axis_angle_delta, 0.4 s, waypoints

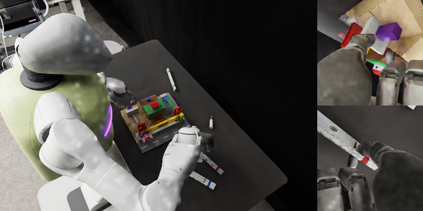R 471 -284 44, 5 -25 -97, -98 -21 0, 8, tips -37 -85 194, -35 -98 193, -20 -74 103, 1 -77 96, 20 -84 87. L 286 87 104, 16 -48 -87, 99 10 13, 33, tips -47 72 200, -44 113 200, -20 74 102, 0 76 96, 18 82 86. Camera 68 -598 1023, 30 52 -80, 86 -50 0

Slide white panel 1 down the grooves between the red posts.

right position: 0.2 -0.2 11.4; rotation: -0.02 -0.61 -0.79 0.2; gripper: 0.0; index: 0.0 0.0 0.0
left position: 0.0 0.0 0.0; rotation: 0.20 -0.64 -0.74 0.1; gripper: 3.5; thumb: 0.0 0.0 0.0; index: 0.0 0.0 0.0
